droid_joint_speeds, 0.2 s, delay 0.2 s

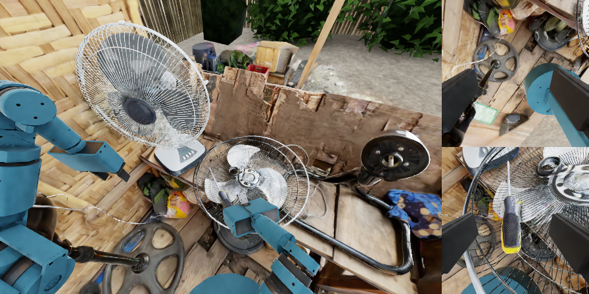R joints 111 -104 37 72 -6 -53 -143, 475 18 170, 55 44 -71, 44 -87 -21, 72. L joints -117 -89 106 -108 -12 132 -23, 468 415 310, 2 -1 -100, 2 -100 1, 72. Camera 270 4 727, 64 14 -76, 13 -99 -7

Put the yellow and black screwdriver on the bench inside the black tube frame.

[0.40, -0.13, -0.40, -0.43, 0.22, -0.21, 0.11, 0.00, 0.00, 0.00, 0.00, 0.00, 0.00, 0.00, 0.00, 0.00]
